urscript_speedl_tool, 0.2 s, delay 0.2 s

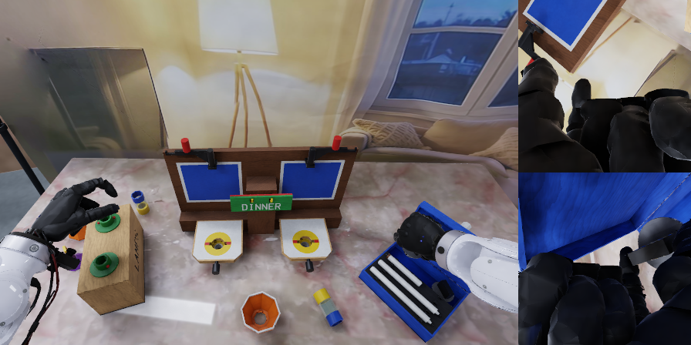R 389 612 375, 32 93 16, 41 2 -91, 35, tips -21 -124 182, -13 -170 182, -18 -134 104, -4 -136 98, 14 -135 95. L -302 451 379, 92 -2 38, -38 0 92, 24, tips 11 137 194, 11 171 182, 1 131 108, 14 131 99, 30 132 94. Camera 723, 0 70 71, 100 0 0

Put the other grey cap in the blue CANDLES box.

speedl(in_tool([0.012, 0.011, 0.025, -0.03, -0.04, 0.09]), a=5) # right
rq_move(255) # right
set_thumb([0.000, 0.000, 0.000]) # right
set_index([0.000, 0.000, 0.000]) # right
set_middle([0.000, 0.000, 0.000]) # right
set_ring([0.000, 0.000, 0.000]) # right
set_little([0.000, 0.000, 0.000]) # right
speedl(in_tool([0.000, 0.000, 0.000, 0.00, 0.00, 0.00]), a=5) # left
rq_move(187) # left
set_thumb([0.000, 0.000, 0.000]) # left
set_index([0.000, 0.000, 0.000]) # left
set_middle([0.000, 0.000, 0.000]) # left
set_ring([0.000, 0.000, 0.000]) # left
set_little([0.000, 0.000, 0.000]) # left
